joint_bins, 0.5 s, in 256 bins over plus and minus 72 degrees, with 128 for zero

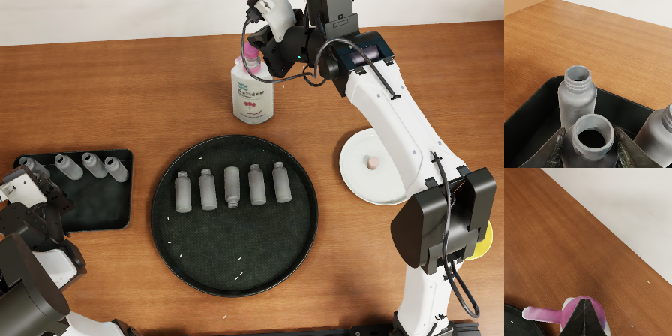R joints 18 118 113 -32 -29 -19, 517 2 276, 52 68 -51, 79 -61 -1, 0. L joints 36 102 23 58 11 1, 348 462 81, 86 39 -33, 43 -90 8, 31. Camera 24 20 891, 37 0 -93, -5 -100 -2

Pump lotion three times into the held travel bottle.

128 128 128 128 128 128 1 128 128 128 129 128 127 0
